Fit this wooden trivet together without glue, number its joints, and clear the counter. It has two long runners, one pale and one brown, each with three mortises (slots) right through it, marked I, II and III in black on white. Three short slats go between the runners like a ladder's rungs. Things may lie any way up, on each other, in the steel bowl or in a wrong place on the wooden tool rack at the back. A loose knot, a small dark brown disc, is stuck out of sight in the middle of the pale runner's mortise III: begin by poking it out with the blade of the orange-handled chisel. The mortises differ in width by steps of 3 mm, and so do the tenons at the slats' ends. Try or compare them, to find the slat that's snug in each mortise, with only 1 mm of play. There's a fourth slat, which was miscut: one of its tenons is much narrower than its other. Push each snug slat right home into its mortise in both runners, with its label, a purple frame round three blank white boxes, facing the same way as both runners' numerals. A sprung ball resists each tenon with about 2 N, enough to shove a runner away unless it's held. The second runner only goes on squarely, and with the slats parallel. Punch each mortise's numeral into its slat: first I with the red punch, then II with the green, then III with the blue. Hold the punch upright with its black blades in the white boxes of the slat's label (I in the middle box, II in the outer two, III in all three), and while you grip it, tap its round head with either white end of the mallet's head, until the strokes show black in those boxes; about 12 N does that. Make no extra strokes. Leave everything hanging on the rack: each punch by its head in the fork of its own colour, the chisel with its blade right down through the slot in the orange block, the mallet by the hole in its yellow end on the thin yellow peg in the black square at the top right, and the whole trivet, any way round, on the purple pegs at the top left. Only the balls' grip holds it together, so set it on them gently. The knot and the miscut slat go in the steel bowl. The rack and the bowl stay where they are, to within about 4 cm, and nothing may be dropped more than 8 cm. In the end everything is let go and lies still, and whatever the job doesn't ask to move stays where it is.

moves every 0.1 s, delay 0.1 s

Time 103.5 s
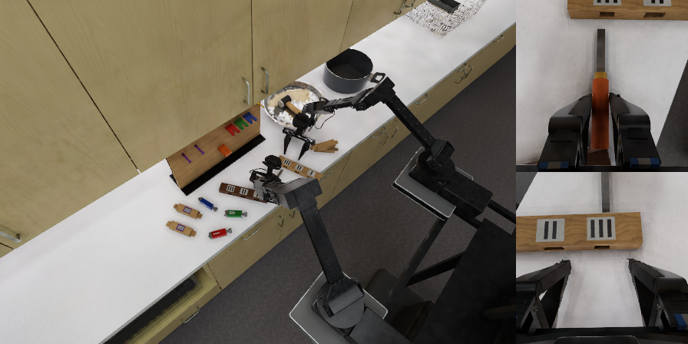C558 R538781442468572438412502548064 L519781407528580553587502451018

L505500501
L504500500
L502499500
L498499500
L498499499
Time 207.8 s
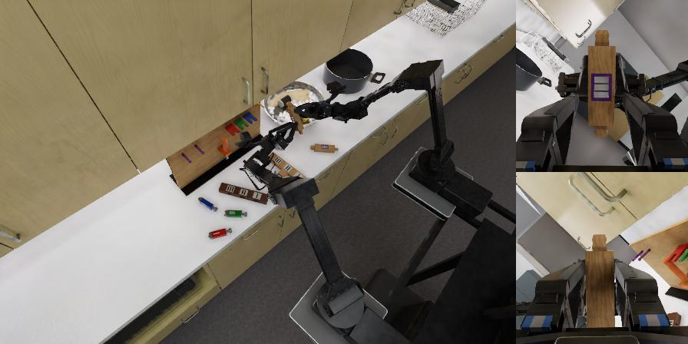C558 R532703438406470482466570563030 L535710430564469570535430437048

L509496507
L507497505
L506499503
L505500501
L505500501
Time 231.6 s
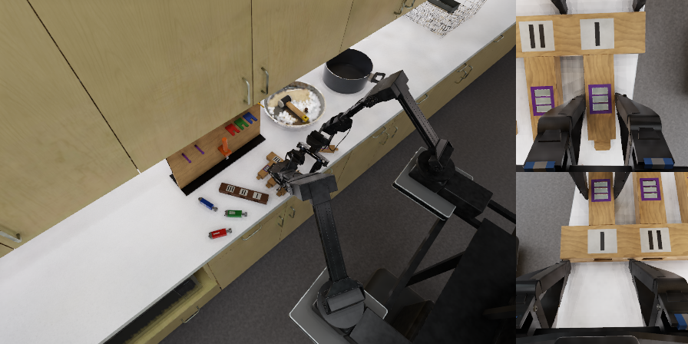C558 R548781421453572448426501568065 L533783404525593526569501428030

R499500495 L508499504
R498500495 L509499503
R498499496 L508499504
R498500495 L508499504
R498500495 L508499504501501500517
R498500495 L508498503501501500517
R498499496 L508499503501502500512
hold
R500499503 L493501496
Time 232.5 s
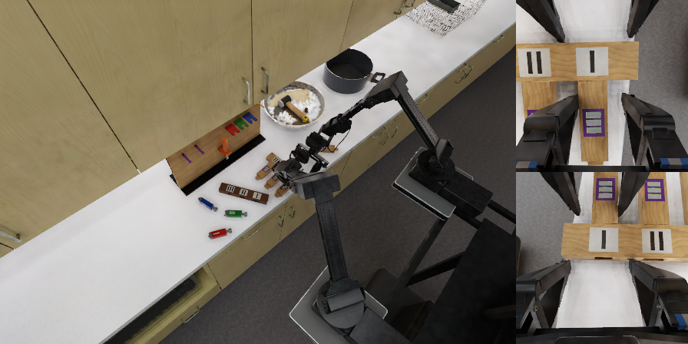C558 R547781419454571447426501567065 L537783406526593526568502426045

R500500503 L493500497
R500500502 L493500497
R500499503 L494500497
R500500503 L497500498
R501500502
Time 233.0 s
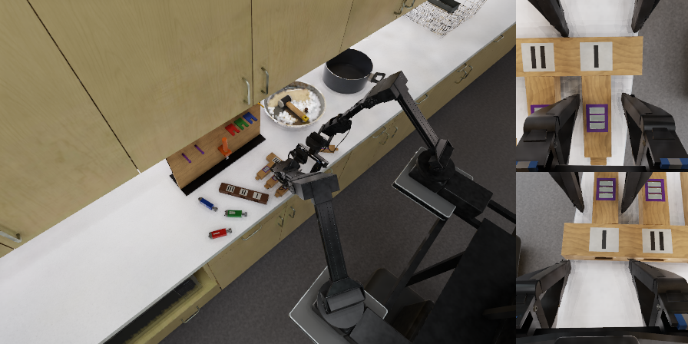C558 R547781419454571447425501567065 L536783406526593527568502427045

R500499503
R500500502
R500499502
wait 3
R505500509500503500500 L499494502
R511500515500506500500 L498488505501500500500
R521500522500505500500 L497482507
R528499525500503500500 L496476510503499501500
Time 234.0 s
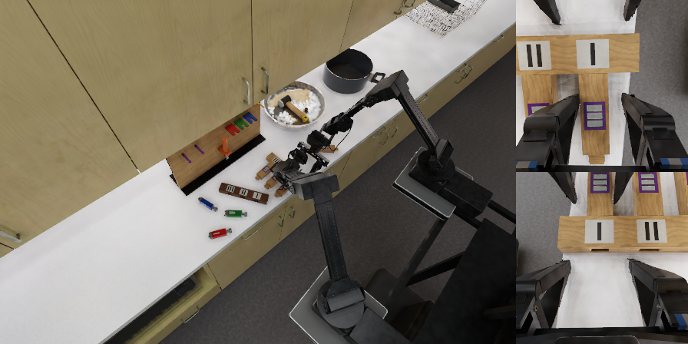C558 R549781423452571449428501570065 L536782405527593525567501426045

R519497517 L495471510503498501500
R510497507 L495469509503498501500
R502497497 L497471505
R501497495 L499474503
R500496496 L499480506504501500519
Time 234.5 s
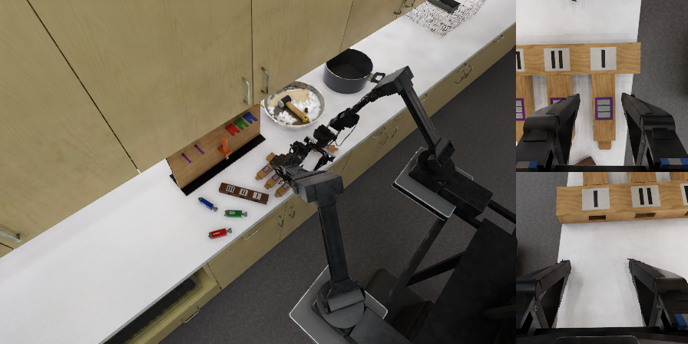C558 R555782429450571450431502572065 L535773407525593528568503426045

R500496496 L499483510507503501519
R500497496 L497487519512505502511
R500500496 L495488527517506504500
L490486530519506506500
L487485530519504507500
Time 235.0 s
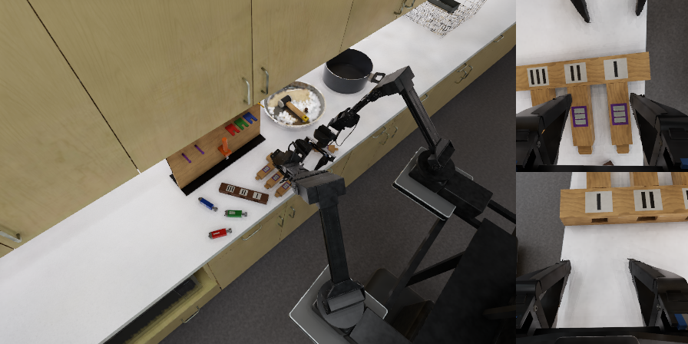C558 R555781428451571450430501571065 L534768414525589539560517422064

L483483530519503509500
L480482530519502511500
L475481528518501514500
L472480525517500515500
L469481521514499516500
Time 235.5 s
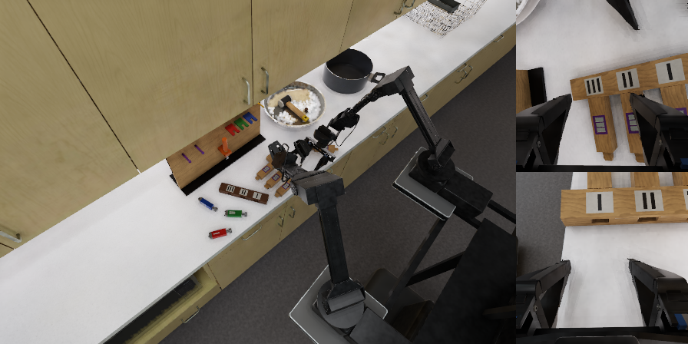C558 R555781428451571450430501571065 L526762425515579560547548426064

L468481517512498516500
L465482513510497519500
L463482510508497520500
L461485504504495520500
L462487500501495519500
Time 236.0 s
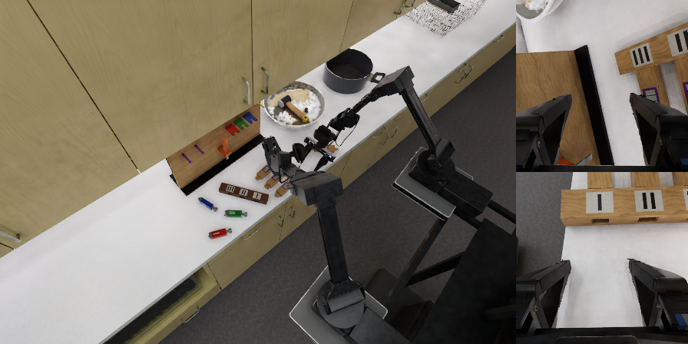C558 R555781428451571450430501571065 L512758431493570571526570433064

L462489494498495519500
L462491491495496520500
L463494485491497520500
L466497481488497518500
L472500477486496513500
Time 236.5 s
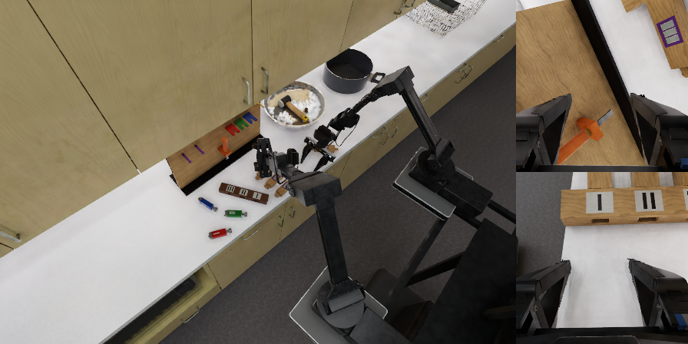C558 R555781428451571450430501571065 L497756426469570564503568427064

L476502475486495509500
L482504473484497507500
L485506471482499506500
L491507471480501503500
L495508470480502501500
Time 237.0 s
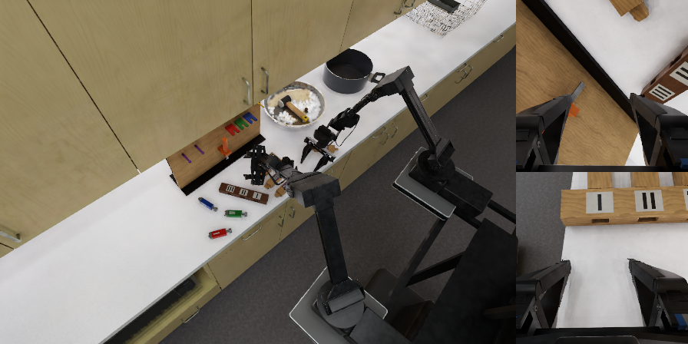C558 R555781428451571450430501571065 L488761414457579543492544411064

L500508472481503499500
L503507474482504498500
L507506476484506495500
L509505480486506494500
L507503484489504495500
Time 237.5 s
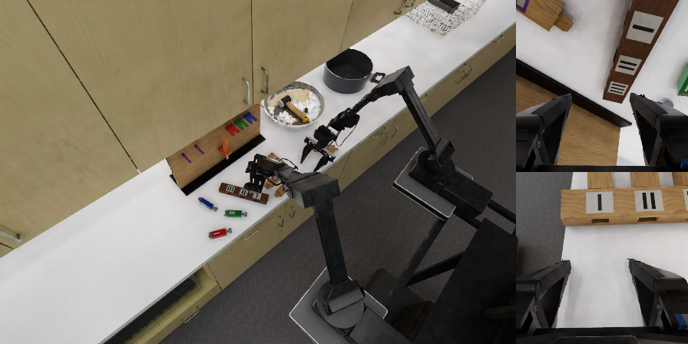C558 R555781428451571450430501571065 L489766401462590520483515403064

L508502487492503495500
L508500491493504495500
L506500493495503496500
L505499494496502497500
L503498496497502497500
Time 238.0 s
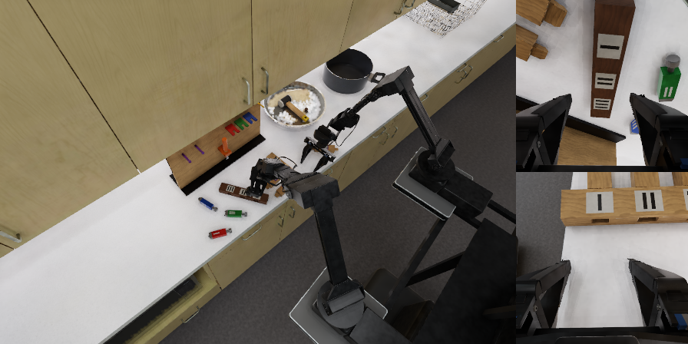C558 R555781428451571450430501571065 L493768395470595510477503403064

L504498496497502497500
L504498496497502497500
L504497497497503497500
L503496499
L500496501
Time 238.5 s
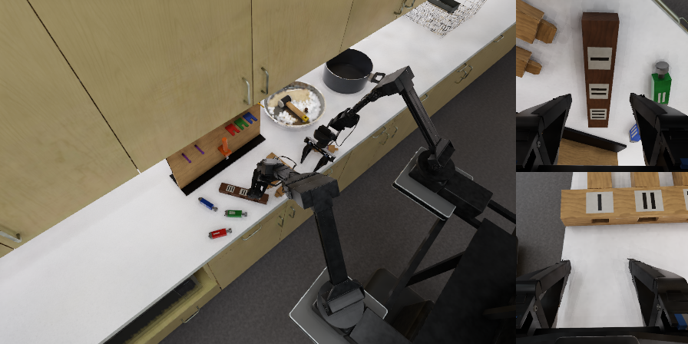C558 R555781428451571450430501571065 L496770393475597505472498404064

L499496502
L498495503
L498495503
L498496502
L498497502
L498497502
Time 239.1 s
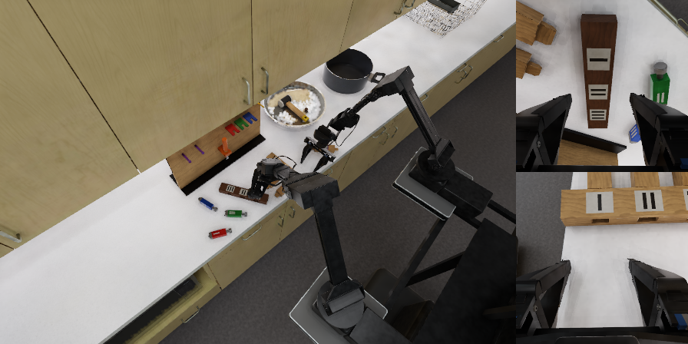C558 R555781428451571450430501571065 L496769393476597505472498404064

L499498502
L499498502
L500499502
L500499502
hold
hold
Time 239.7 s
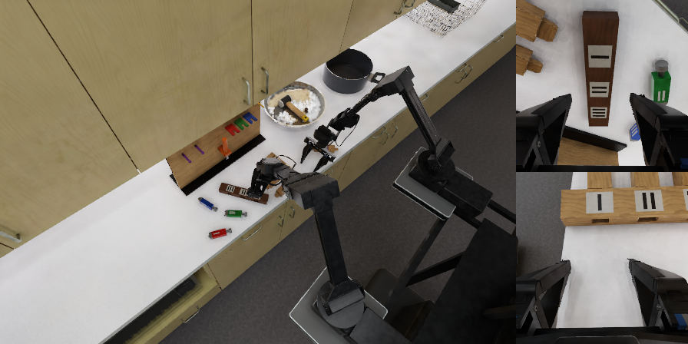C558 R555781428451571450430501571065 L495769393476597506472499404064

hold
L500506500500500500495
L500512501500501500495
L499520501
L499527499
L500527496
L499525496
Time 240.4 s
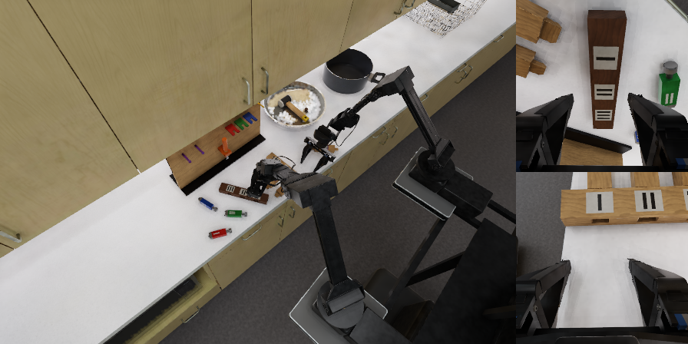C558 R555781428451571450430501571065 L495772395475597508471500404060

L498522496
L499522495
L499520495
L500519495
L499518495
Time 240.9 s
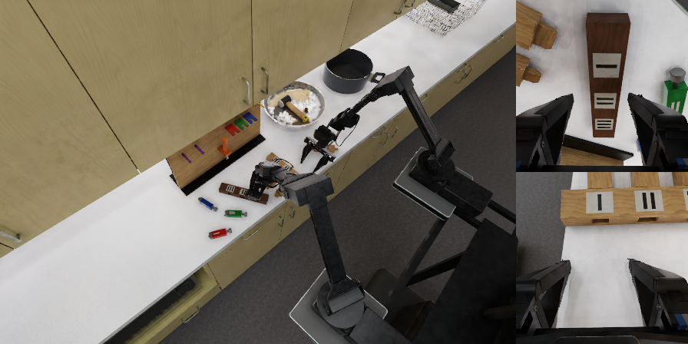C558 R555781428451571450430501571065 L494776395475597508471500404060

L499520494
L500518495
L500516494
L501513494
L501512494
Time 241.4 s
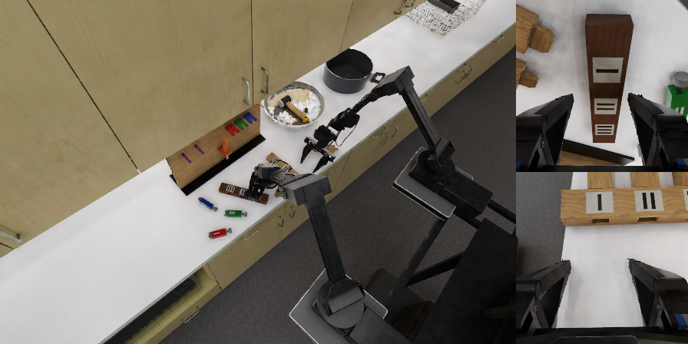C558 R555781428451571450430501571065 L493779396475597508471500404060

L501511494
L502512494
L502509495
L501505497499501500464
L500502498500501500464
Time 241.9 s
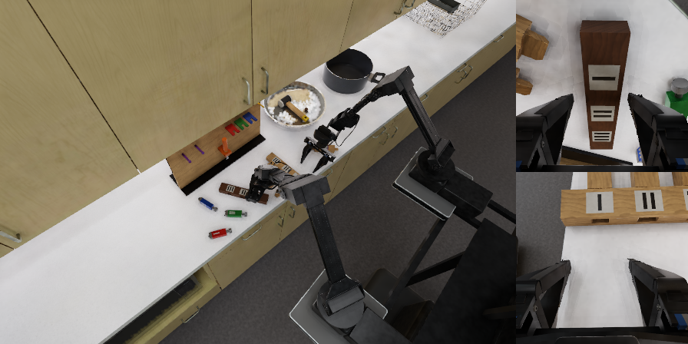C558 R555781428451571450430501571065 L493781395475597507471499404053

L501502498500501500477
L501501499500500500487
L501502498499500500487
L501502498499500500487
L502502498
L501502498
L502502498
L502502498
L501502498
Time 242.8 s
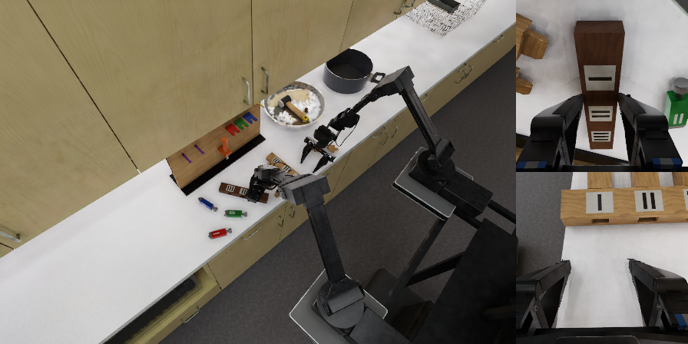C558 R555781428451571450430501571065 L493781395475597507471499404038

L501502498
L501502498
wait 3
R495500502 L501496500
R489499503 L500489500
R478499504 L501479500500501500490
R470500505 L502469500500502500490
R465501505 L505466504502506500490
R463501506 L507467508504511500490
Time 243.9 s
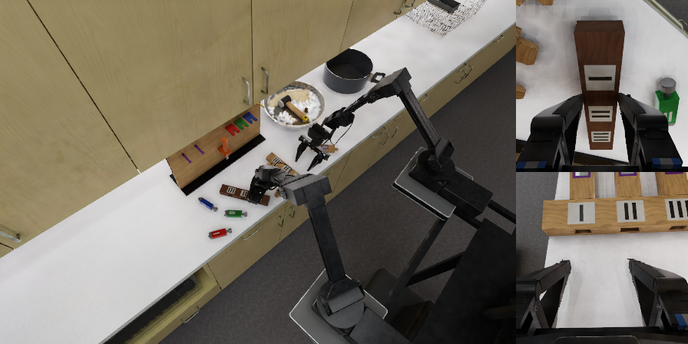C558 R548780430451571450430501571065 L494779392476597503469496405038

R470501505 L513476507504516500490
R478500504 L516482507504520501490
R488500503 L520486506504521501490
R495501502 L521487507504521501490
R497501500 L520487507504520501490
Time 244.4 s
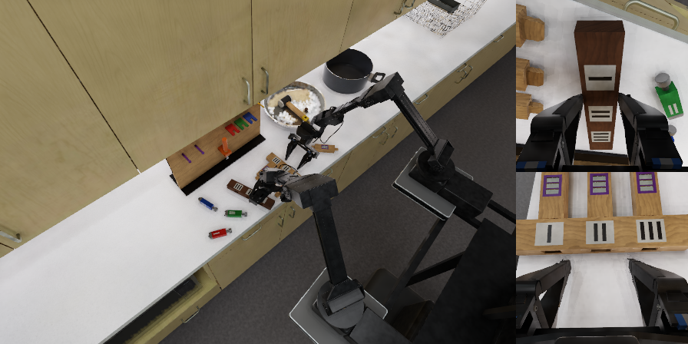C558 R538780432451572450429501571065 L500777389480597509445496417038

R497501500 L517488507505518501490
R497501500 L511488508505512501490
R497501500 L507490510505507501490
L506492511504504501490
L506494510503503501490
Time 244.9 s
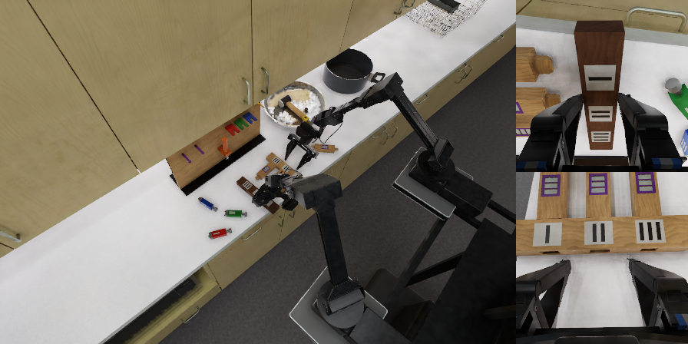C558 R538781432451572450429501571065 L506778389482597514430497429038

L506496510503503501490
L505497508503503501490
L504500507
L505502507
L504502506
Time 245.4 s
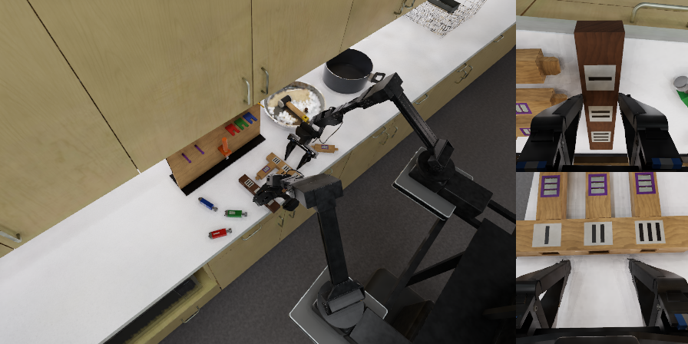C558 R538781432451571450429501571065 L507778390482597517427498431038

L503499507
L502496507
L501496508
L501495508
L502495507
L501495507
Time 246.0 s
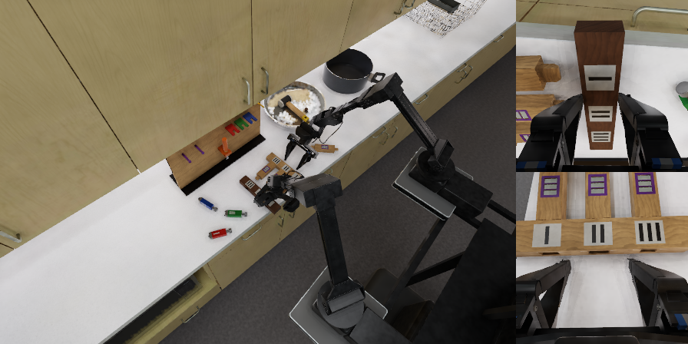C558 R538781432451571450429501571065 L508780390482597516427498432038

L500495506
L499496504
L499497503
L499497502
L499497502
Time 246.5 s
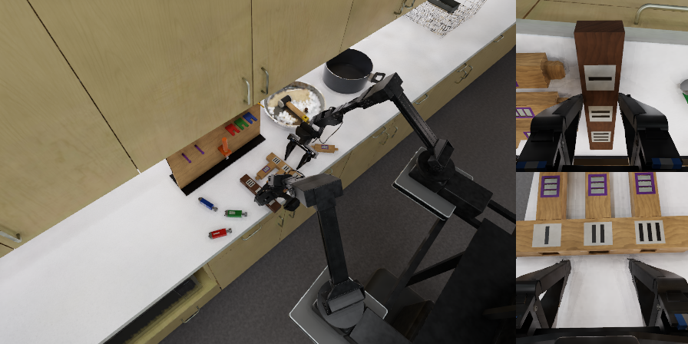C558 R538781432451571450429501571065 L508779391482597517427499432038

L499498501
L499498501
L499498501
L499498501
L500498501
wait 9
L502501501
L502503502499499500490
L503504503499498501490
L505505505
L506508504
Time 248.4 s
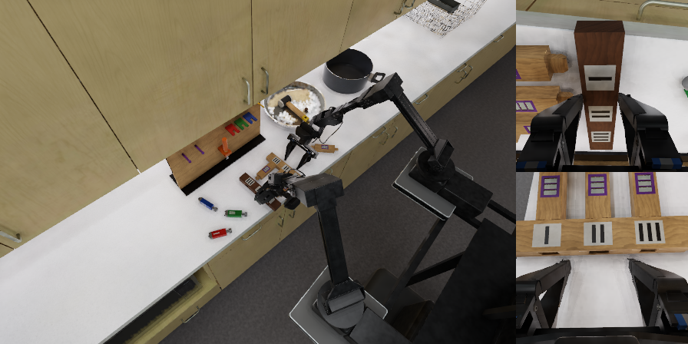C558 R538781432451571450429501571065 L508778393480596518428499430038

L506510502499500500490
L504511499
L503511498
L502510497
L503510498
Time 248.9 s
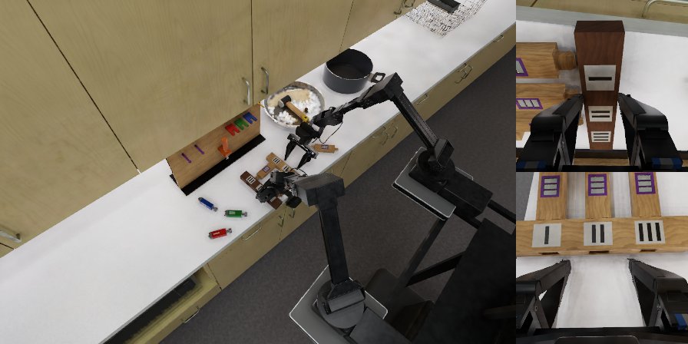C558 R538781432451571450429501571065 L509778394480596518429499430038

L503507498
L502504499
hold
hold
hold
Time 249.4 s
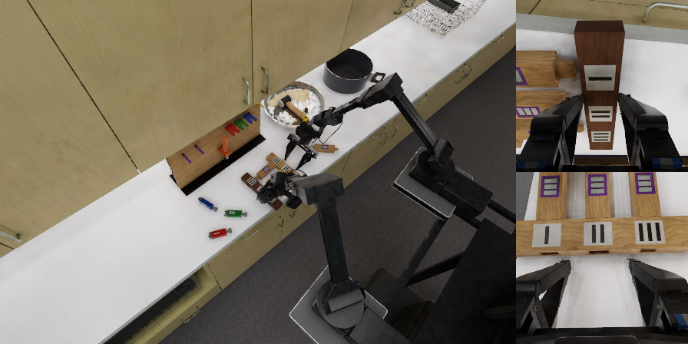C558 R538781432451571450429501571065 L510780394480596517428498430038

hold
L500501499499499500490
L501499500
L503500500499499501490
L503500501
L503500501
hold
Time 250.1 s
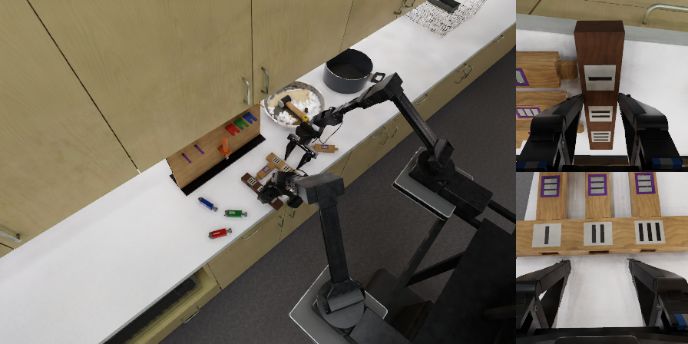C558 R538781432451571450429501571065 L511780394479596517429497429038

hold
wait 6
R499501498 L500500500500499500490
R496501497 L501500500
R495501495 L502500501
R495501494 L502501502
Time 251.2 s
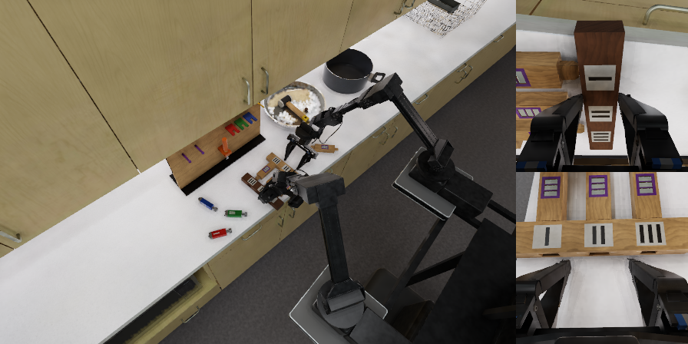C558 R537781431451571450429501570065 L511780394479596516430497429038

R496501497 L502501502
R498501499 L502501502
L503501503
L504500504
L505501504
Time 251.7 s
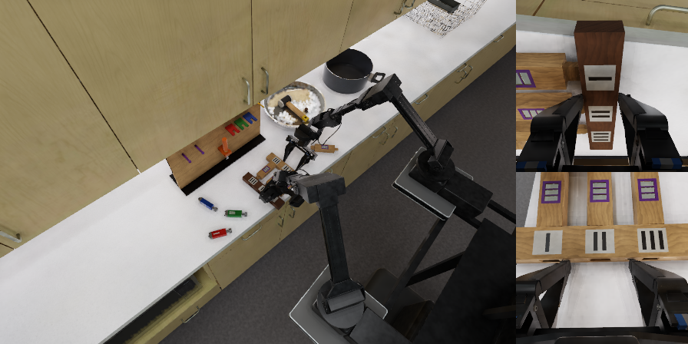C558 R536781430451571450429501570065 L512781395479596516430497429038

L506501505
L506500505
L505500504
L505500503
L505499503
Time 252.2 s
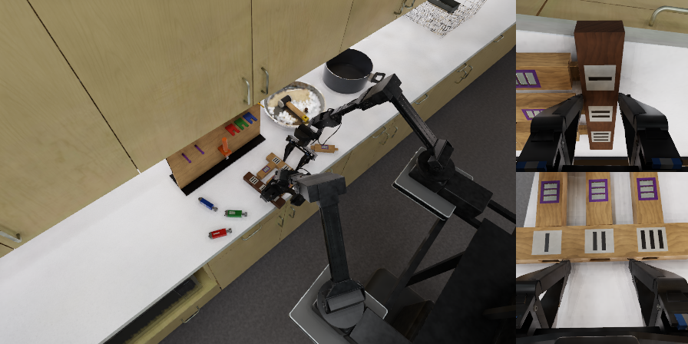C558 R536781430451572450429501571065 L513781396479596516430496428038

L504499503
L504500502
L504500502
L503500502
L503500502
L503500502
L503500502
L502500502
L501499501
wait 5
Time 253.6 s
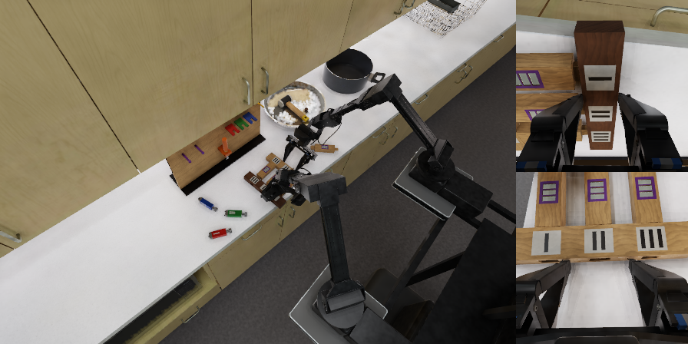C558 R536781430451571450429501571065 L513781396479596516430496429038

hold
hold
hold
L500500500500500500514
L500500500500500500510
L499500499500499500507
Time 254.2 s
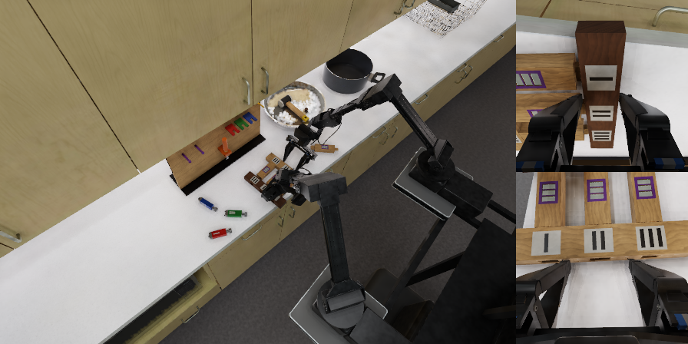C558 R536781430451571450429501571065 L514781397479596516430497429044

L496500498
L496500498
L496500498
L496493498
L496486498
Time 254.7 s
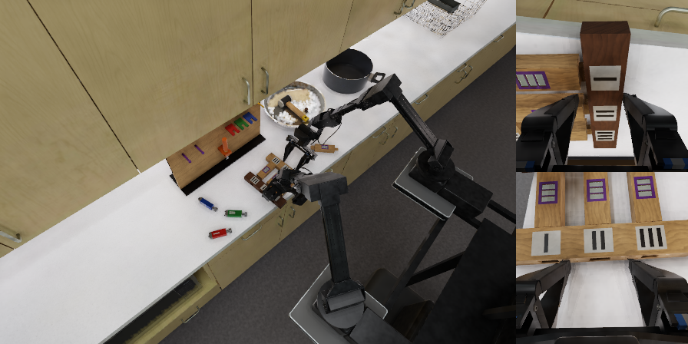C558 R536781430451571450429501571065 L515781397479596516430497429048

L494476496499495499517
L492467494499492498517
L488467489499486495510
L487471484499482492500
L485474481498479490500
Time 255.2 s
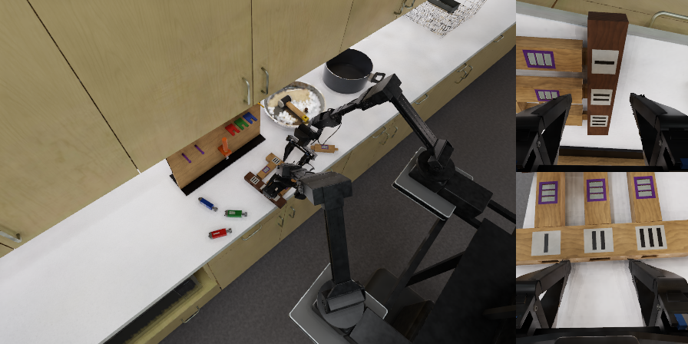C558 R536781430451571450429501571065 L514771395483598512440499420064

L485475480498478488500
L488477483499479487500
L490479487500479487500
L491490490500479487500
L493497492501480486500
